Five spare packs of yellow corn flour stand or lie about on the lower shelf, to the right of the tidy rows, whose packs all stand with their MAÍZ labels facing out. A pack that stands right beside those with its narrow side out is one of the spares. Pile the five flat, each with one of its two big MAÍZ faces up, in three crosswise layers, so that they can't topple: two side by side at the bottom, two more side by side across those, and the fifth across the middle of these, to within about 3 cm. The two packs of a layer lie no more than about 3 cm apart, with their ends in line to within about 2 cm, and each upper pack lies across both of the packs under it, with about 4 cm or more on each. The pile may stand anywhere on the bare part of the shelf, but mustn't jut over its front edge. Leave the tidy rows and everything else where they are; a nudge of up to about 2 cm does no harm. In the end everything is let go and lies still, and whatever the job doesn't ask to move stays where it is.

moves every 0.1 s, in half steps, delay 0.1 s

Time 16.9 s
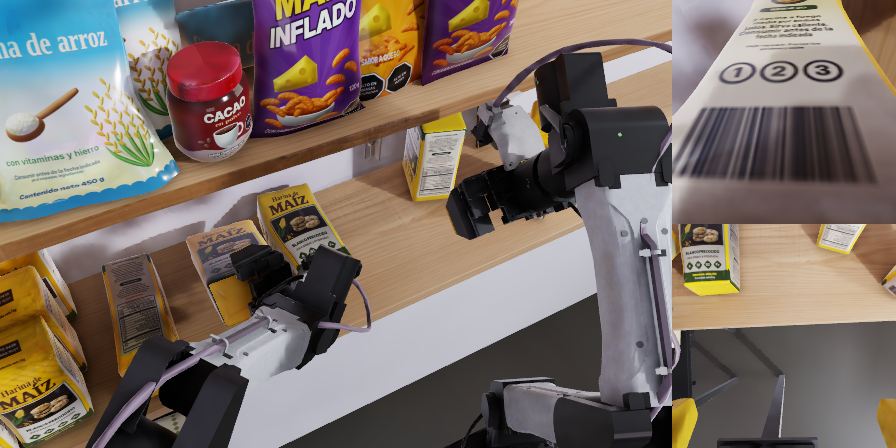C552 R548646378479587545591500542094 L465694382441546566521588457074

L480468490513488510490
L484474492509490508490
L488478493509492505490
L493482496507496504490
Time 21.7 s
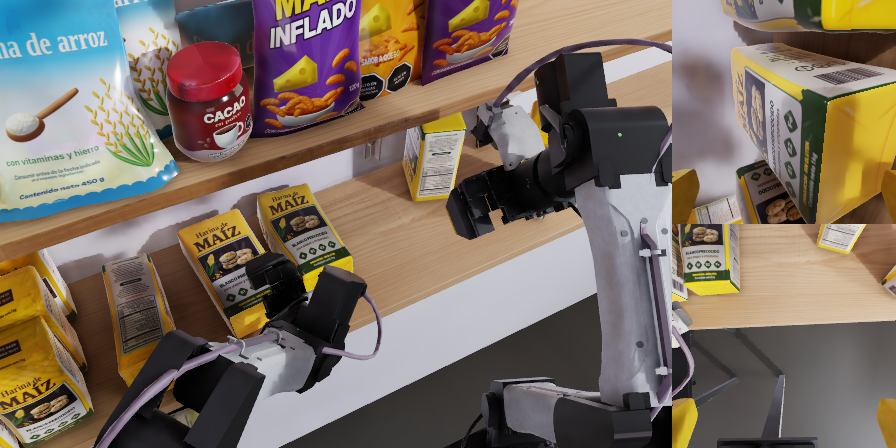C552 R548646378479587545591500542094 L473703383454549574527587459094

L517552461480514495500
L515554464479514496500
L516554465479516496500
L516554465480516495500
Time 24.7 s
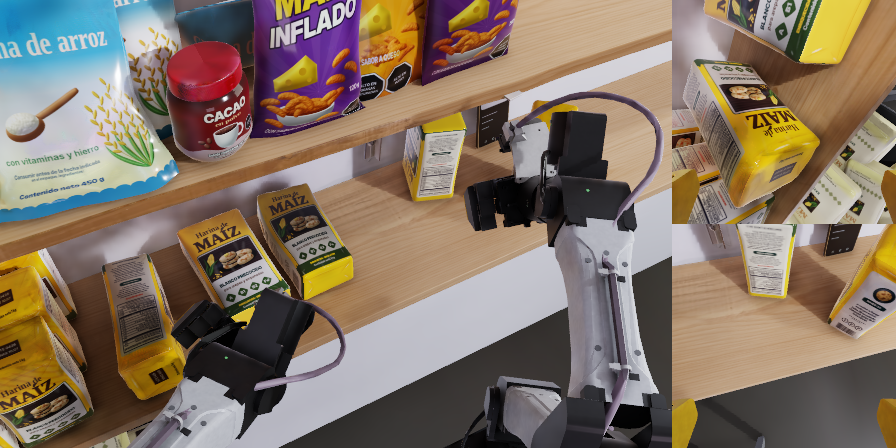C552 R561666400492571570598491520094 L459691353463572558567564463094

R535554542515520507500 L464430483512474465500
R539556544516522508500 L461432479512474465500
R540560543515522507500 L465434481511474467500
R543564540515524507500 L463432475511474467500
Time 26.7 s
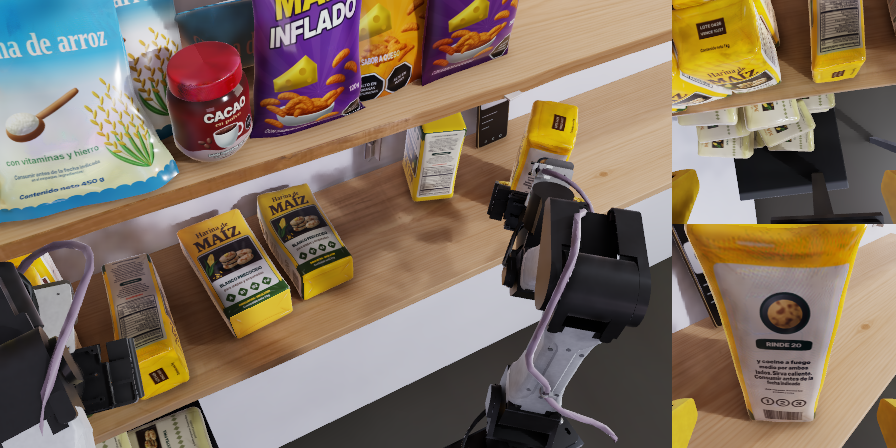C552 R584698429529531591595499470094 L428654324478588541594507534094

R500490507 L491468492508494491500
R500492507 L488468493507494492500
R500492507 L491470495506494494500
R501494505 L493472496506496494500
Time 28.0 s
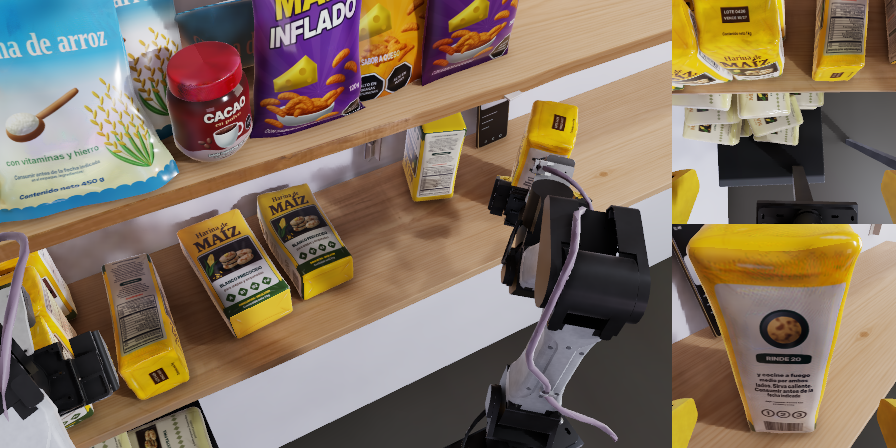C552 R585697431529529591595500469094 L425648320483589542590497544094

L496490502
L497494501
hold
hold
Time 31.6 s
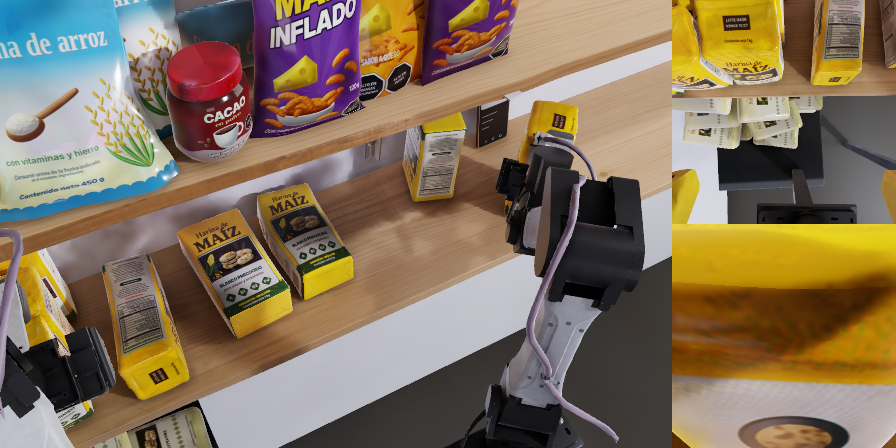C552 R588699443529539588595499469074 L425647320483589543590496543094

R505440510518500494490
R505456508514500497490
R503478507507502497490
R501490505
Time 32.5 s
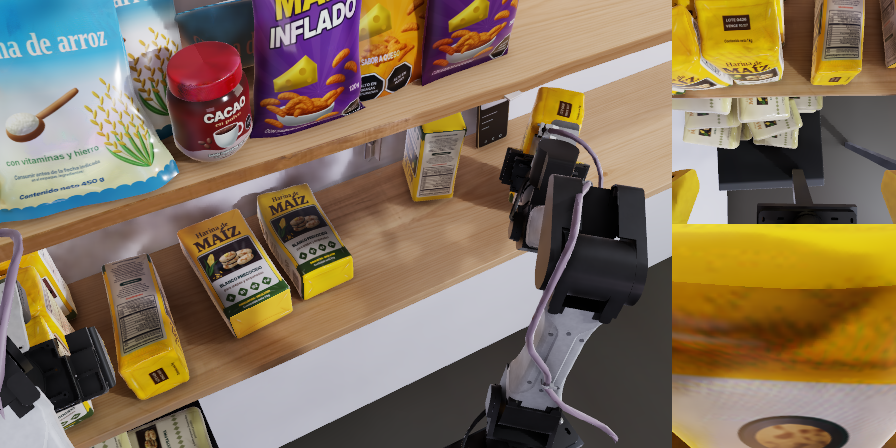C552 R588692442529535589595499470074 L425647320483589543590496543094

R455456463502490520490
R442472453495488527490
R432494447489486533490
R420500451492484537490
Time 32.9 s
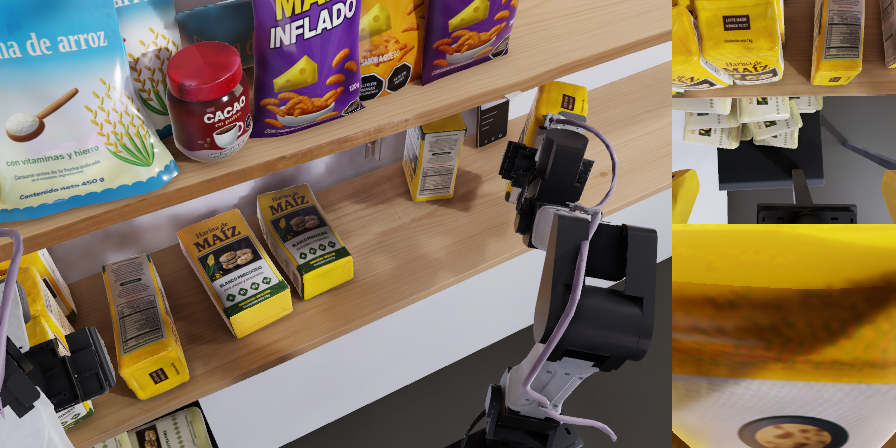C552 R583682436524538589596506472074 L425647320483589543590496543094

R412504452493484543490
R419516453490486540490
R415522455489486545490
R412528456490488548490
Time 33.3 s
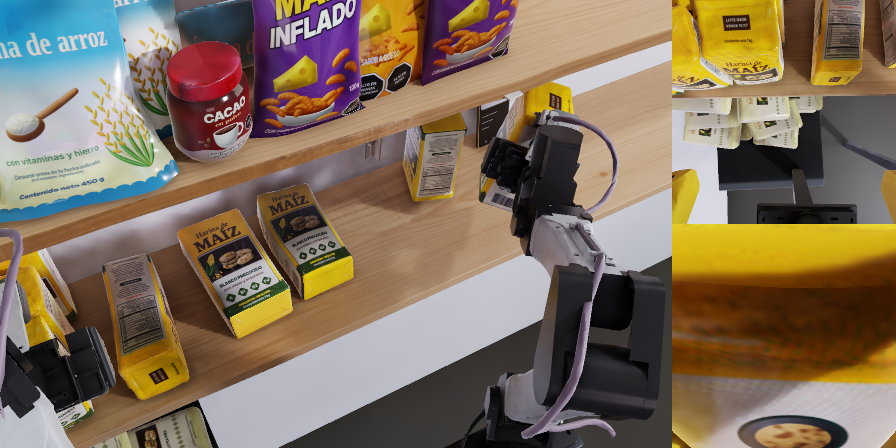C552 R572676429511541591595521479074 L425647320483589543590496543094

R425534462489490542490
R420534463489490545490
R416534465490490548490
R428538468489492542490
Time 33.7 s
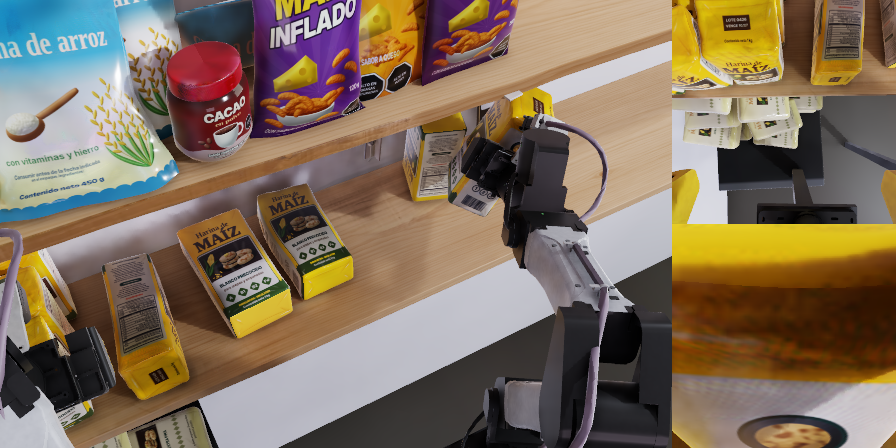C552 R561673425499540592591539484074 L425647320483589543590496543094

R423540469489492545490
R417540471488492547490
R431544475487494541490
R427540477489494542490
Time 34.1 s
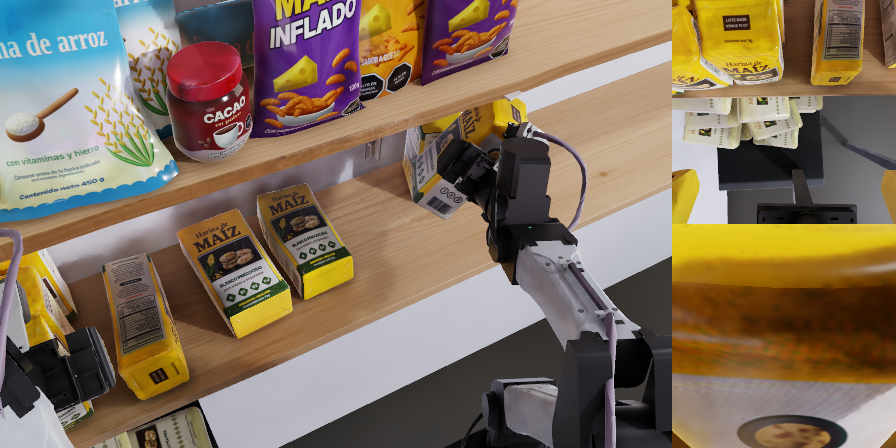C552 R549671421486537592582556489074 L425647320483589543590496543094

R424536479490494543490
R434538481489496538490
R429542483487494537490
R423544484486494538490
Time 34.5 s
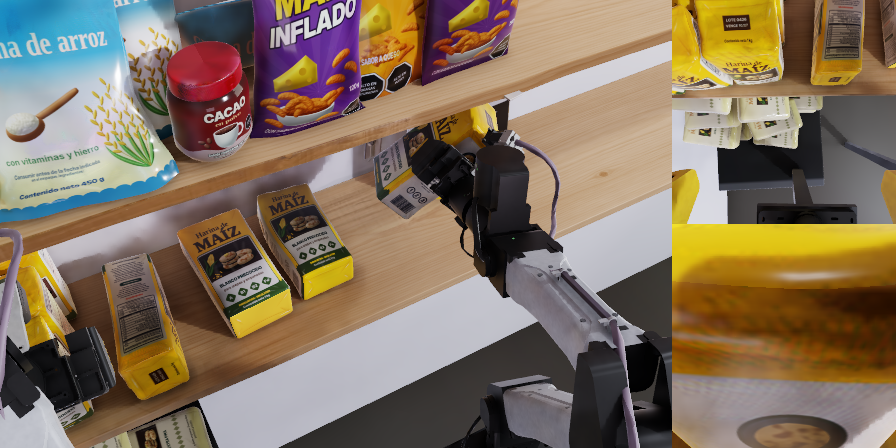C552 R537670419475531592570571495074 L425647320483589543590496543094

R431546486485496536490
R427552489484496535490
R424560494480496533490
R425570497475496529490
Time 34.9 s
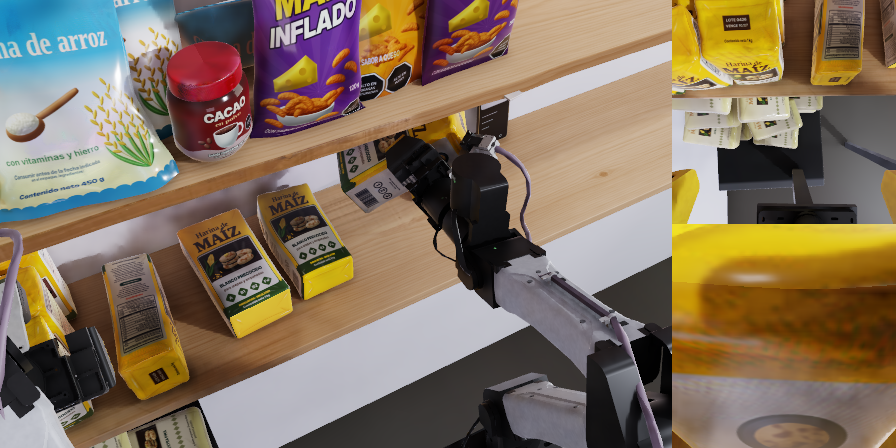C552 R525665417464521591555583503074 L425647320483589543590496543094

R422576497472494527490
R419572498472494527490
R417564501475494527490
R414558504474494524490
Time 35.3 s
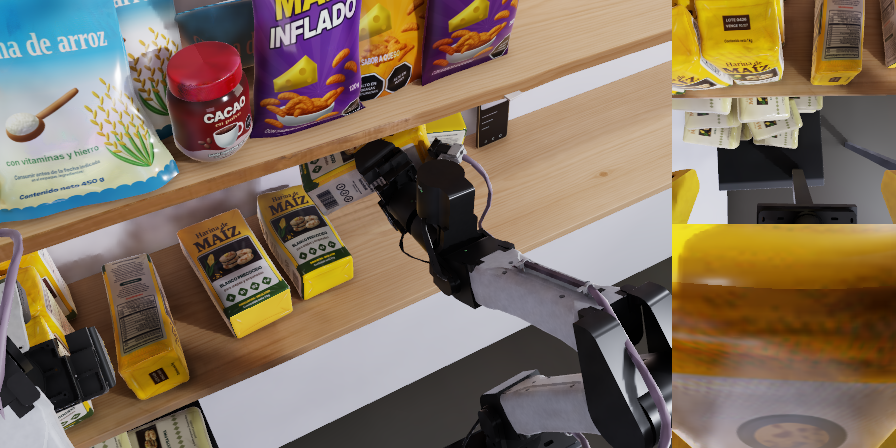C552 R511668416455519587541591501074 L425647320483589543590496543094

R411548507472492523490
R409534511475492522490
R406516516477494523490
R403504518477494523490
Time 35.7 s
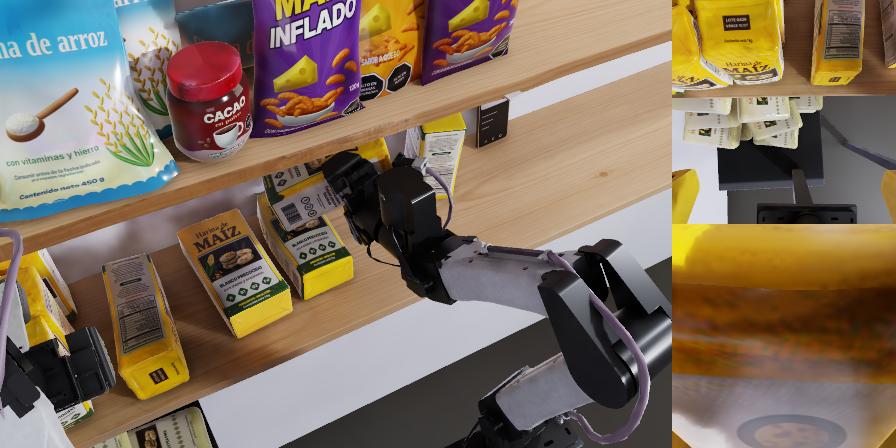C552 R498675415448525581533594492074 L425647320483589543590496543094

R403506518475492522490
R404518516470492519490
R410532513467492513490
R415540509468490511490
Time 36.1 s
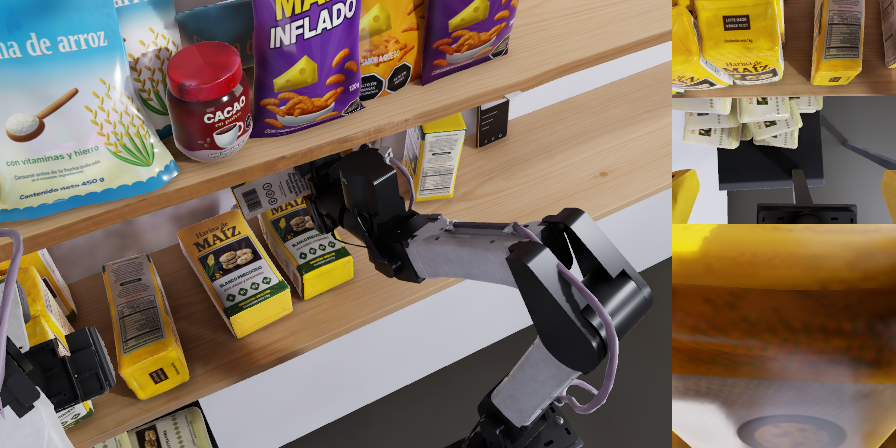C552 R484673418441526577523596485074 L425647320483589543590496543094

R427536505471492508490
R444538504477494507490
R455540501482494506490
R462544501486496503490
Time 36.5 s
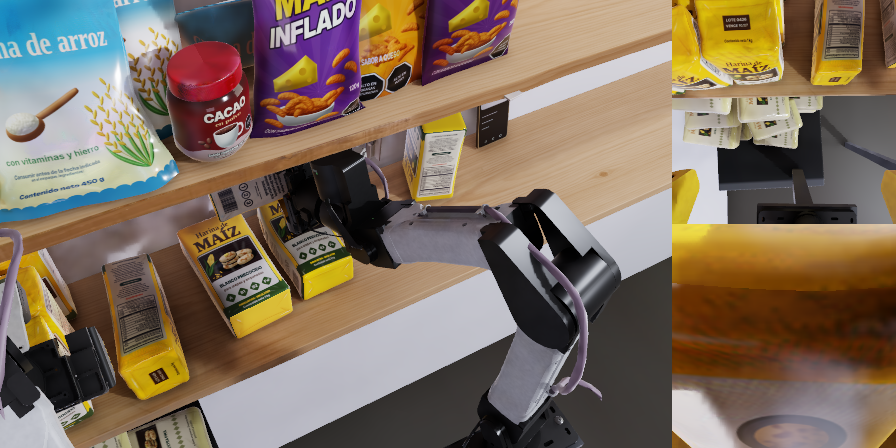C552 R475676419438533571520595474074 L425647320483589543590496543094

R467544501487496502490
R469540500490496501490
R469534500492496502490
R469530500492496502490
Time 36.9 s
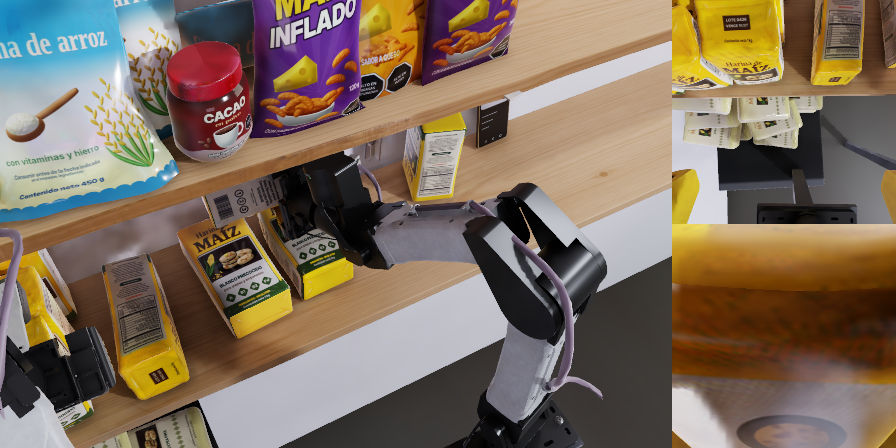C552 R473680419438535570519594470074 L425647320483589543590496543094

R469532500490496501490
R471532499490496501490
R475528499493496500490
R476524497493496500490
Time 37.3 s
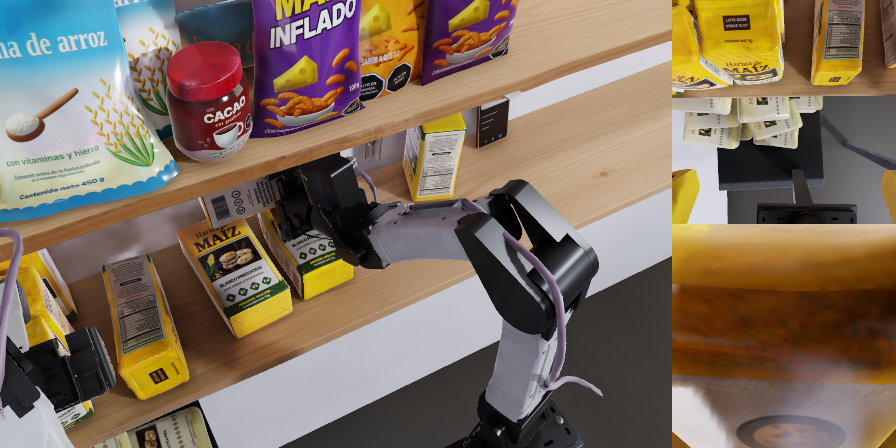C552 R472682420437536569518593469075 L425647320483589543590496543094

R478520498495496501490
R478520498495496501490
R478520498496496500490
R480522498494498499490
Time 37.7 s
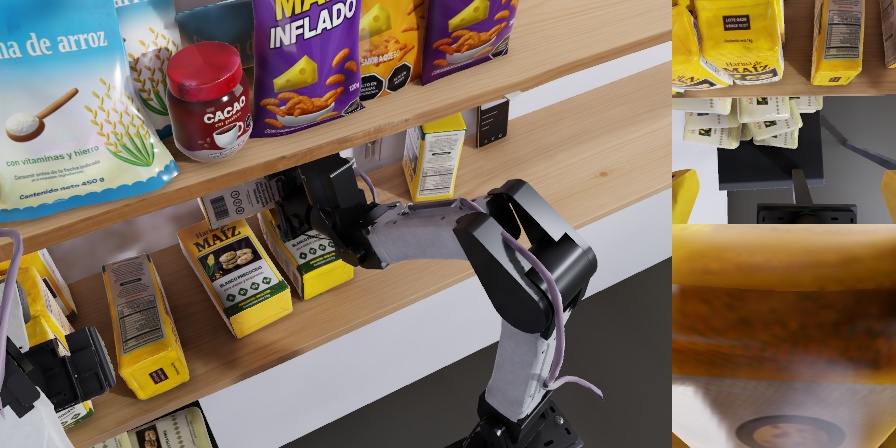C552 R471682420437535569518593469075 L425647320483589543590496543094

R484520495
R490514497
R497504501
hold
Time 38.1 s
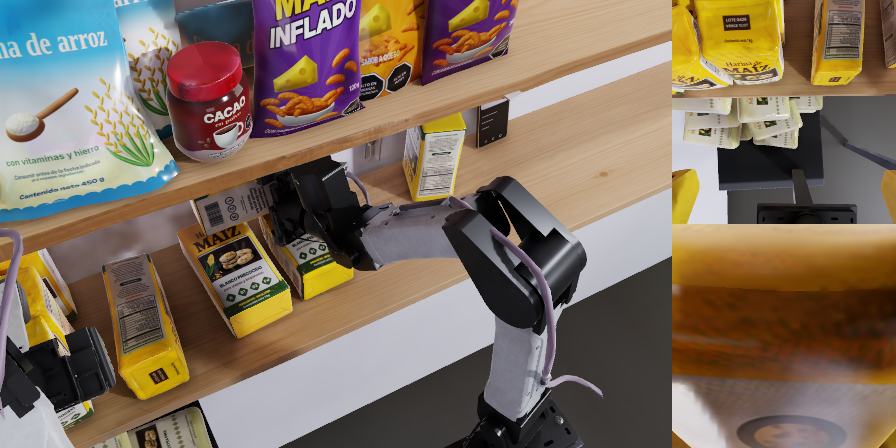C552 R469685419436537567519592467076 L425647320483589543590496543094

hold
hold
hold
R503502499
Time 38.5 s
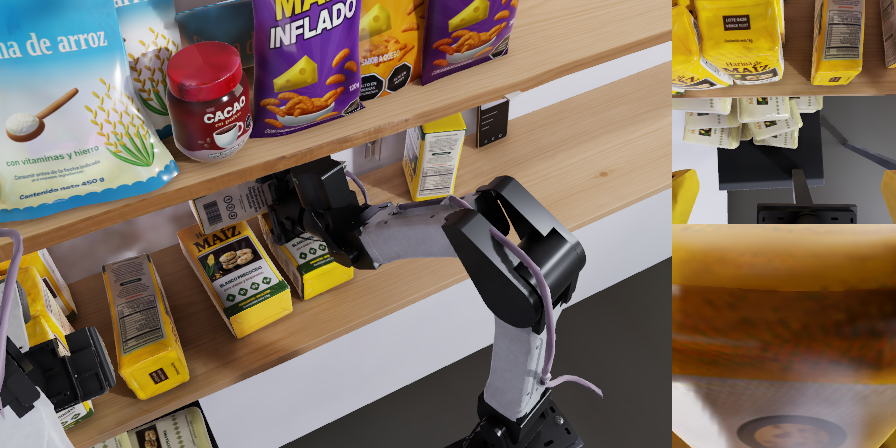C552 R468684419436537567518592467076 L425647320483589543590497544094

R502502501
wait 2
R499514497
R499526495500498500490
R498540492
R501556487
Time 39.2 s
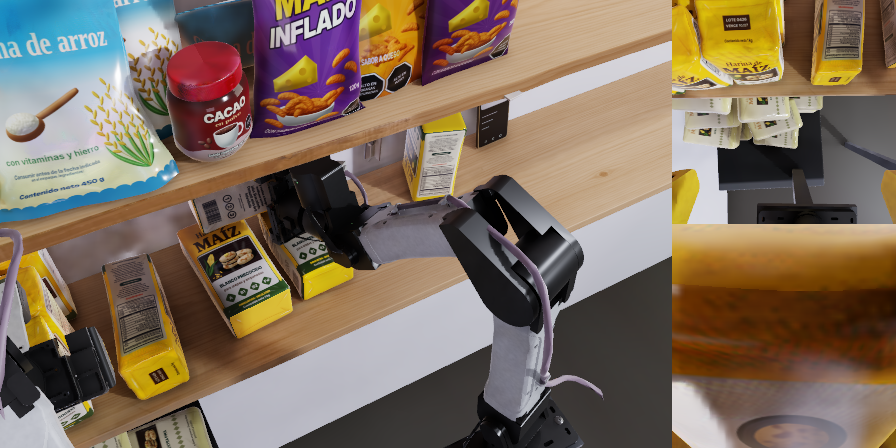C552 R468684420435535567517593468076 L425647320483589543590497544094

R504566481494498494490
R509574482492498493490
R513568482494500491519
R515560483492500490519
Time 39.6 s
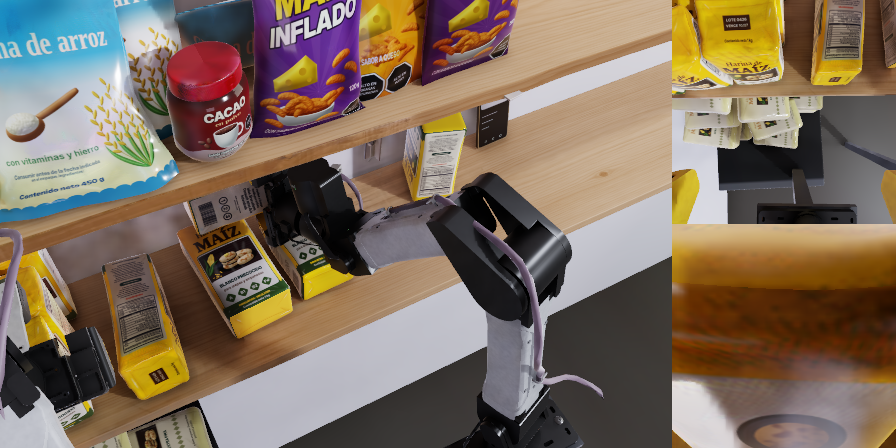C552 R466686420433532568515594470077 L425647320483589543590497544094

R518554483492500490516
R518556485490502489500
R520554486490502489500
R520554486492502490500
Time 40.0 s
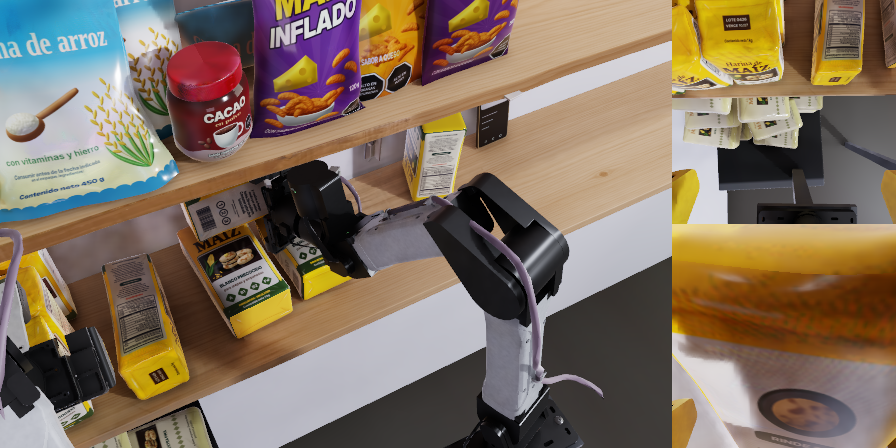C552 R466686420433531567515594471094 L425647320483589543590497544094

R517554491480502483500
R513552498468502476500
R508546502460500473500
R500518507465500481500
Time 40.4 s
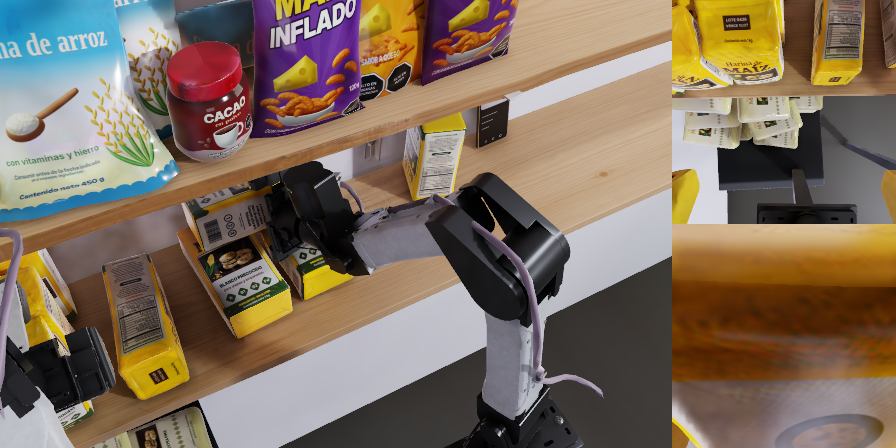C552 R467692418437544564523589461094 L425647320483589543590497544094

R504504493477500491500
R516508474486498496500
R526516457489498498500
R534520444490498497500
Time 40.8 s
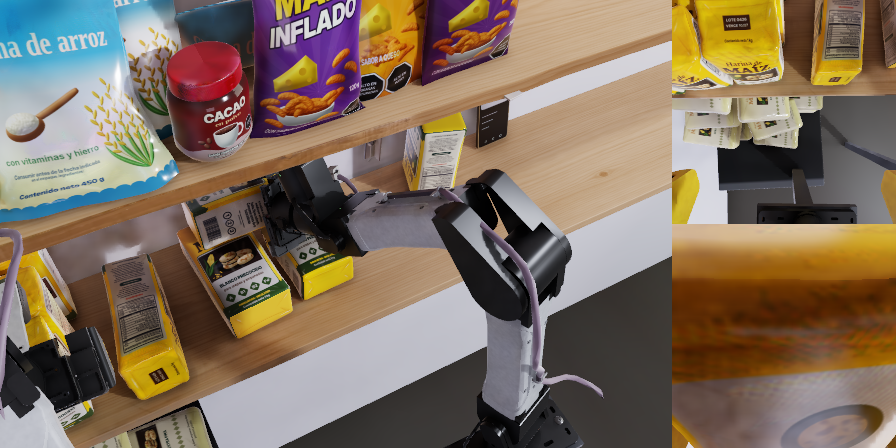C552 R467690418439551561525585454094 L425647320483589543590497544094

R539532439490498494500
R537542436486498492500
R526544453490510482500
R519550472491524473500
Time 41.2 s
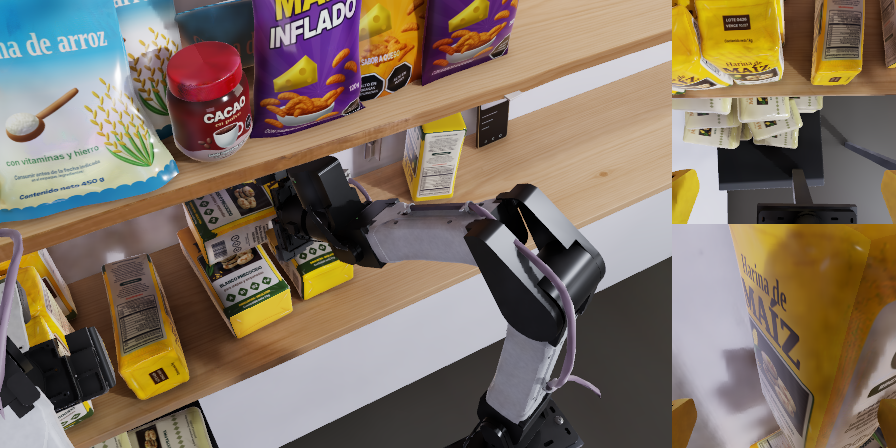C552 R470684412436547562521587456094 L425647320483589543590497544094

R517560487491536464500
R516548500496542465500
R511546521497536470500
R509562531493528473500
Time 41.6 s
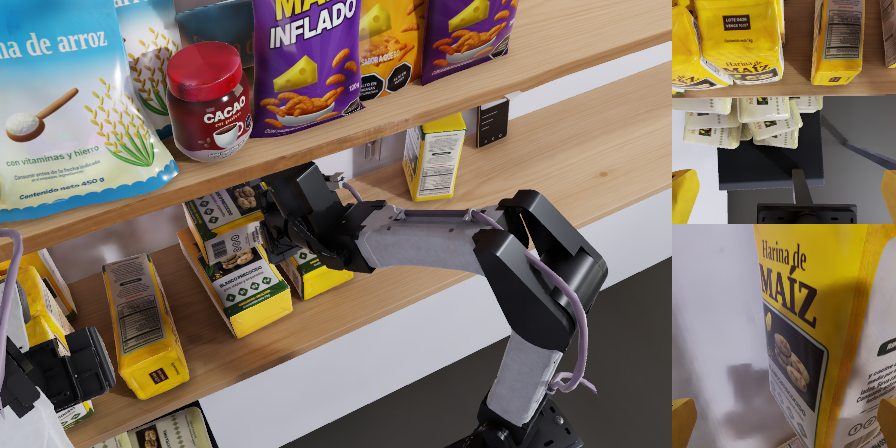C552 R469680411448549570521587456094 L425647320483589543590497544094

R507578539491518473500
R501582540487512476500
R498582538486508477500
R503580534486504477500
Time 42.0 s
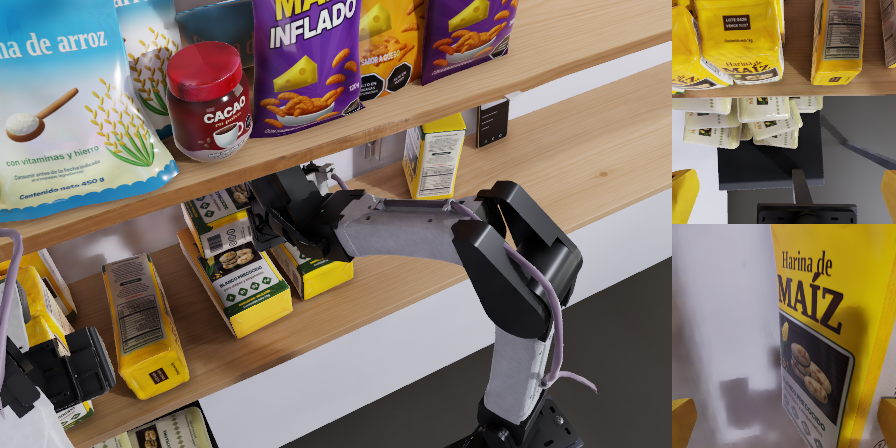C552 R465679416455548575520587456094 L425647320483589543590497544094

R513580524487504478500
R517580518487504478500
R533570485487502478500
R547560461487502478500
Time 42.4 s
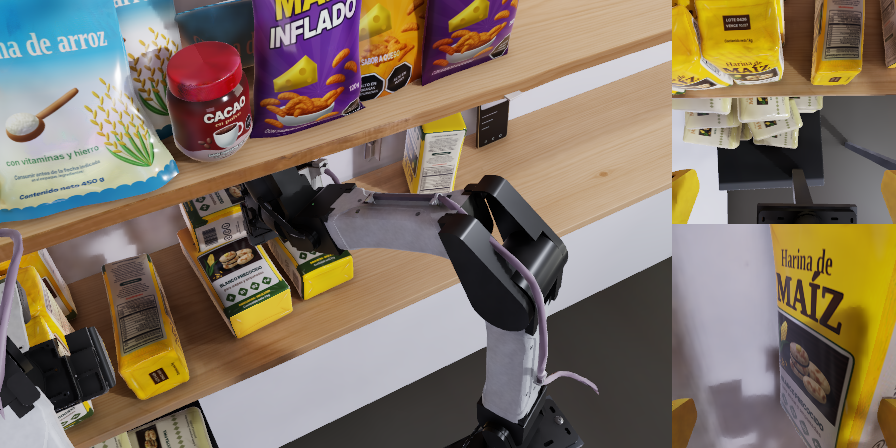C552 R464680418456549575520587455094 L425647320483589543590497544094

R550560456487502478500
R575560454498502468500
R588572451505498456500
R574582458504498455500
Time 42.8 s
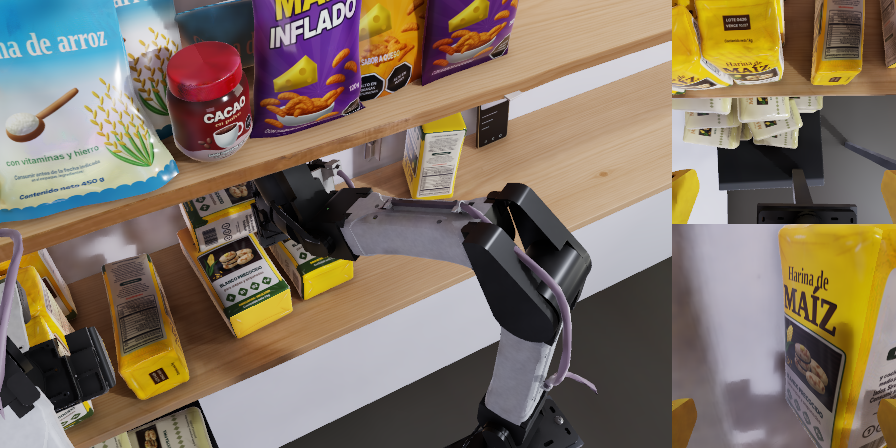C552 R470677415457546578520589458094 L425647320483589543590497544094

R577582469509496450500
R583582478514494446500
R602588482516492435500
R608586491517494429500
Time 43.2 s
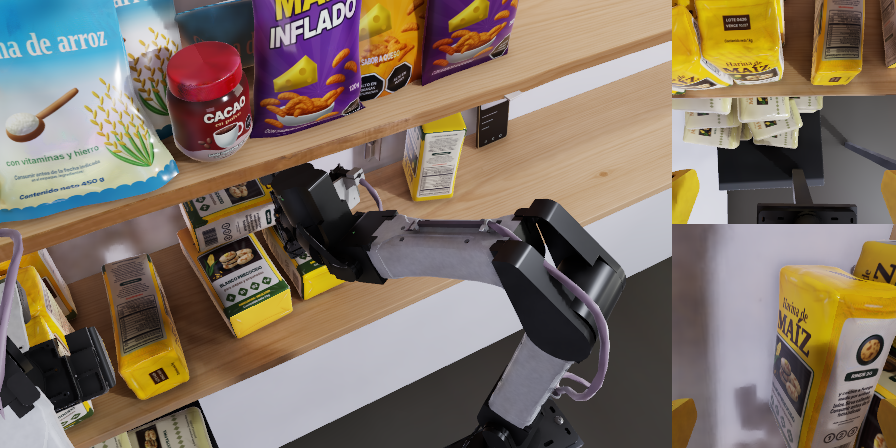C552 R479677411461541583530590470094 L425647320483589543590497544094

R615584499517494426500
R618586506515496425500
R591586501505496438500
R585586502501494437500
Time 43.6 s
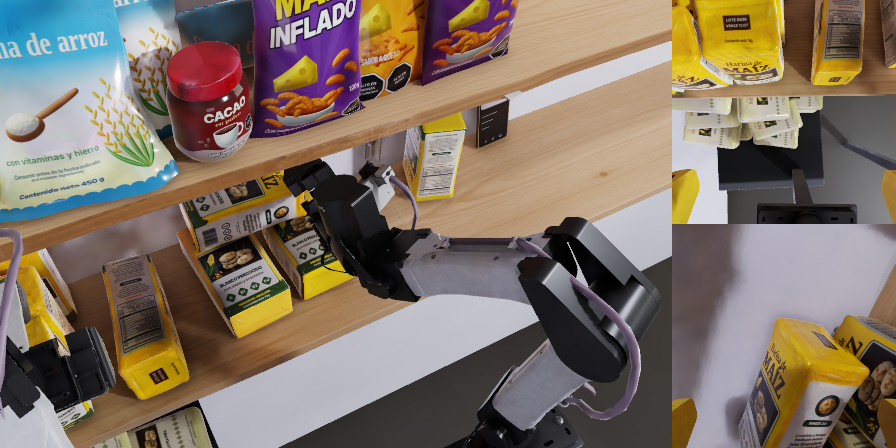C552 R493678413468533589549586485094 L425647320483589543590497544094

R590586506499494436500
R582586503497494442500
R580586504493490442500
R580590507491488441500
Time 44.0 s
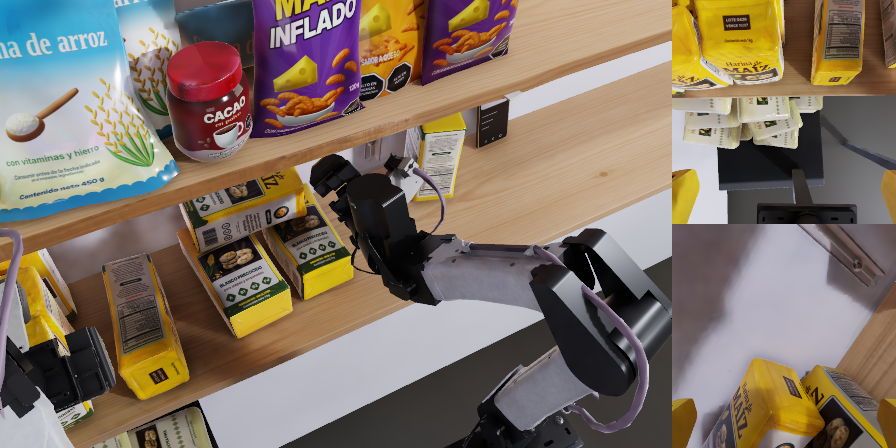C552 R505678417476530592564577492094 L425647320483589543590497544094

R576590506489488444500
R573590507489486442500
R573592511487484441500
R568592508485484447500
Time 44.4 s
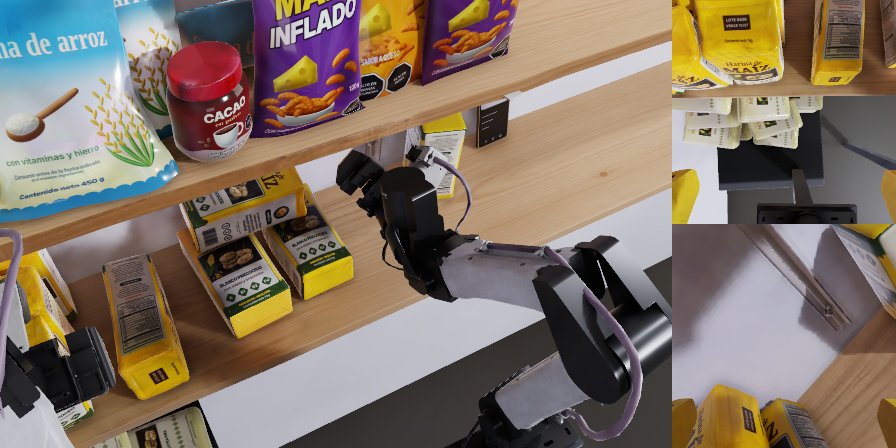C552 R517679423481528594577564496094 L425647320483589543590497544094

R564596511485484444500
R564604513483482443500
R553608509478484447500
R553620509478484444500
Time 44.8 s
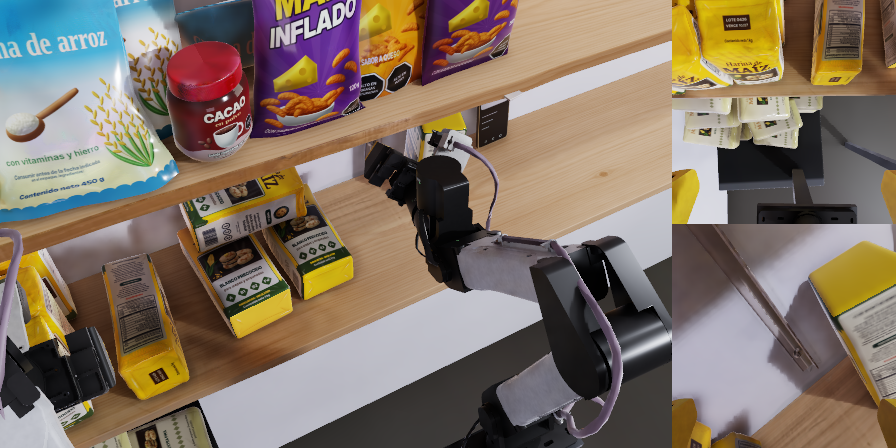C552 R529678429486524596588548501094 L425647320483589543590497544094

R554618514480482444500
R545618506478484452500
R537624504477484453500
R532618505479484457500
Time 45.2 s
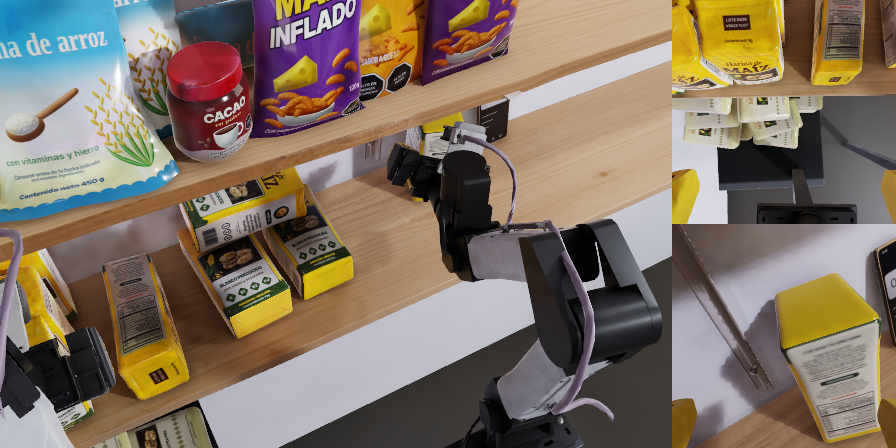C552 R538680435489521597596529504094 L425647320483589543590497544094

R536624506477488458500
R524618496473488467500
R515608495474488473500
R511600497476490478500
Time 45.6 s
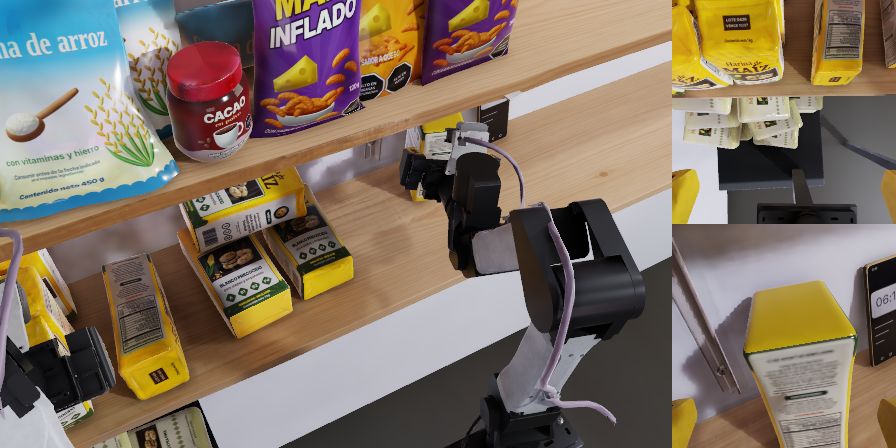C552 R543684439490520598599513507094 L425647320483589543590497544094

R510602499475492480500
R509596501475492483500
R509586501478494487500
R508582502479494488500
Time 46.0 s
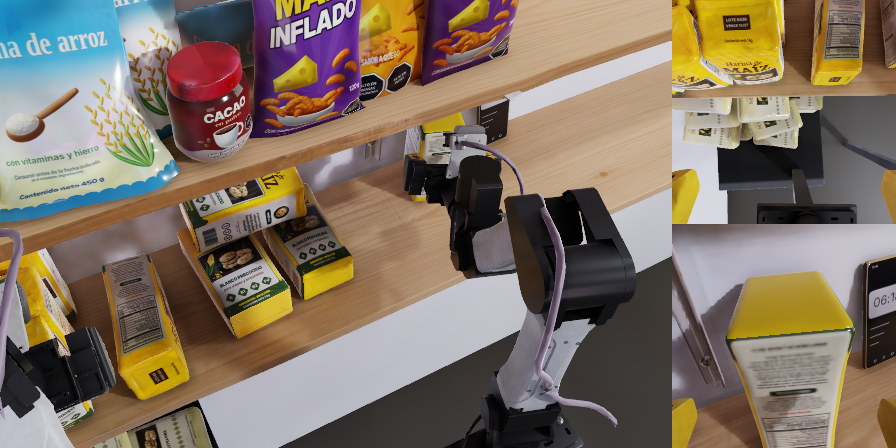C552 R545688441490520597599506509094 L425647320483589543590497544094

R508582502479494488500
R508584502477494488500
R507582497476494490500
R504576493476494493500
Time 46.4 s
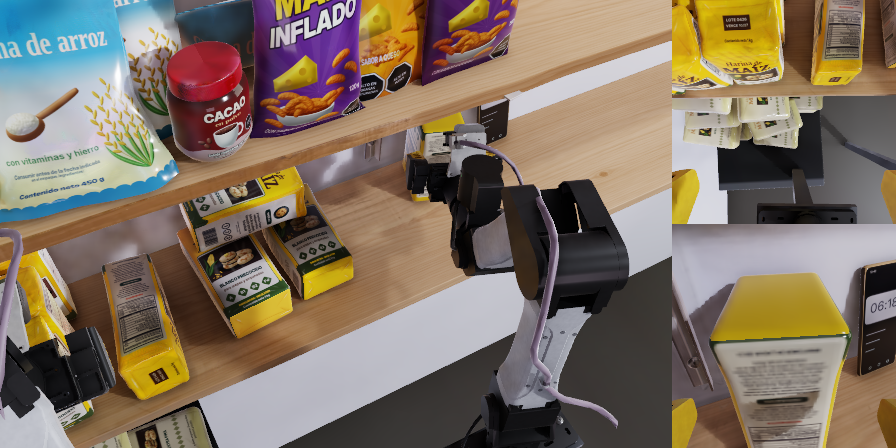C552 R546689444491519598600502509094 L425647320483589543590497544094

R502576489477494495500
R502576489477496495500
R500578488474496496500
R501580487474496496500
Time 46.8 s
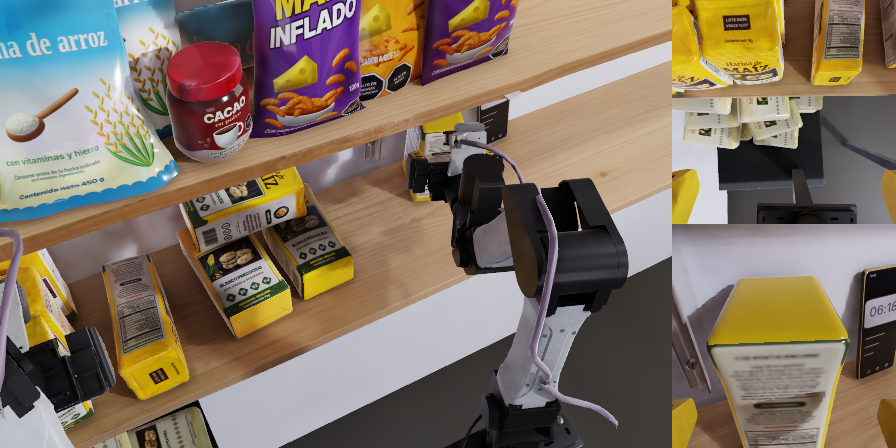C552 R546690444490519598600500510094 L425647320483589543590497544094

R503564488479496496500
R502542489487498499500
R499526490491498499500
R499520490494498499500
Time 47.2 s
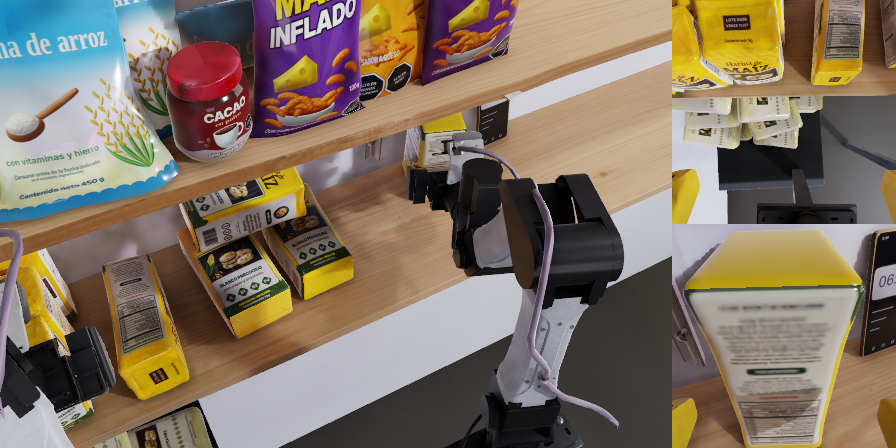C552 R547696443489527596599500511094 L425647320483589543590497544094

R501516491
R500514493
R500508496
R501504498
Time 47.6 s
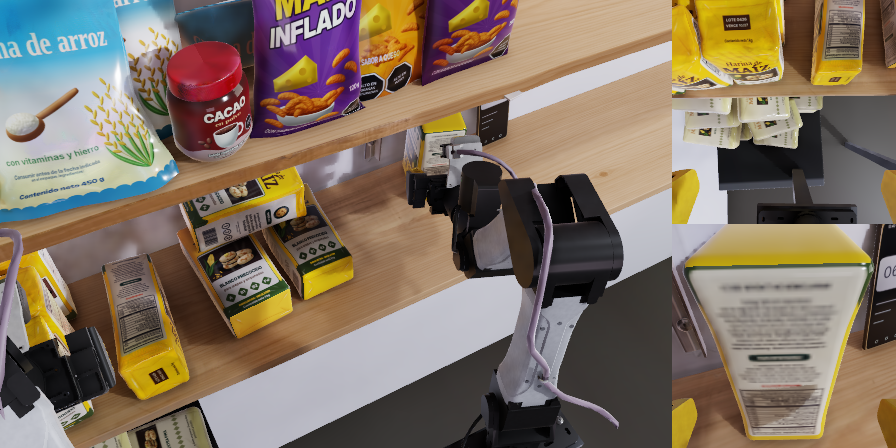C552 R546698443489529595599500512094 L425647320483589543590497544094

hold
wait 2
R499506513
R495512527
R492510544
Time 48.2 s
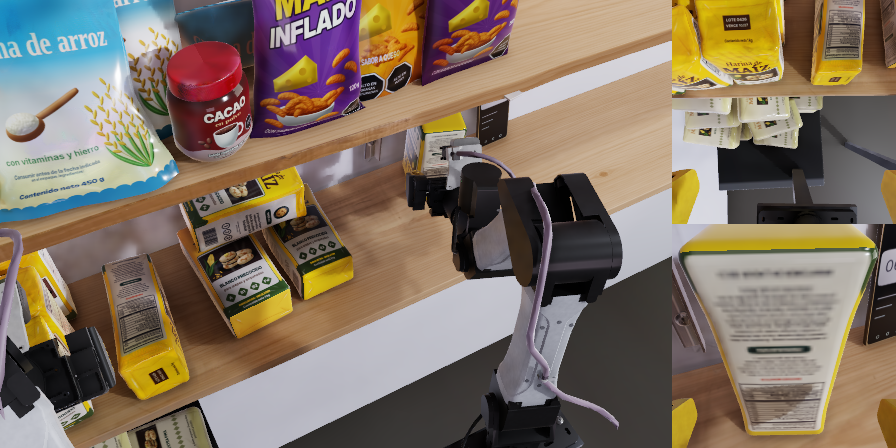C552 R546701442489531594599500512094 L425647320483589543590497544094

R490492562508502502500
R489478568511502502500
R490480567511502502500
R492478556511502502500
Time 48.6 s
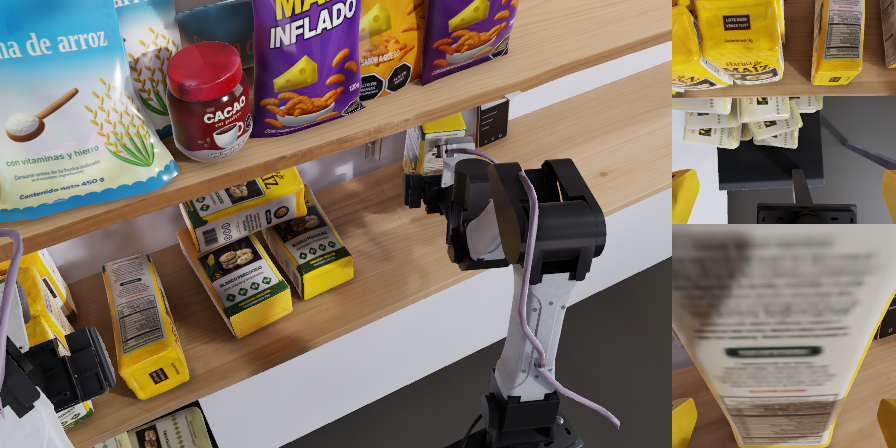C552 R546705449489533594599500512094 L425647320483589543590497544094

R493482547508502502500
R494478534508502502500
R495476527508502502500
R495476520508502502460
